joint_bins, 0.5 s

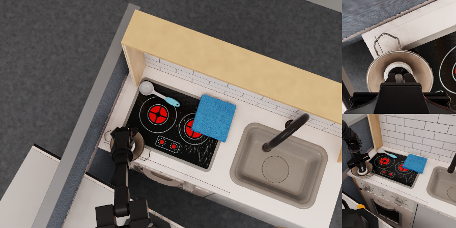R joints 38 11 35 7 44 -41, 211 173 37, 1 0 -100, 96 -27 1, 11. Camera 116 -15 1270, 18 9 -98, 47 -88 0

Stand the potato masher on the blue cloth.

129 104 118 125 162 134 0
